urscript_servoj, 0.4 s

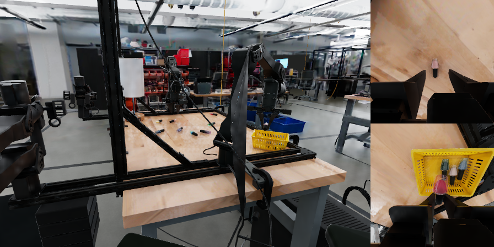R joints -62 101 76 -75 3 -20, 247 -344 100, -15 -14 -98, 74 -67 -2, 16. L joints -5 89 56 -58 0 -137, -32 209 69, 0 1 -100, 65 -76 -1, 45. Camera -321 -1032 351, 27 92 -27, 96 -28 0
servoj([-1.0760, 1.7690, 1.3305, -1.3110, 0.0551, -0.3455]) # right
rq_move(205) # right
servoj([-0.0906, 1.5479, 0.9812, -1.0074, -0.0017, -2.3846]) # left
rq_move(110) # left

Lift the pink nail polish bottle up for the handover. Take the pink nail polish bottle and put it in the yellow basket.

servoj([-1.0758, 1.7735, 1.3246, -1.3037, 0.0551, -0.3455]) # right
rq_move(255) # right
servoj([-0.0979, 1.5619, 0.9784, -1.0047, -0.0061, -2.4066]) # left
rq_move(108) # left
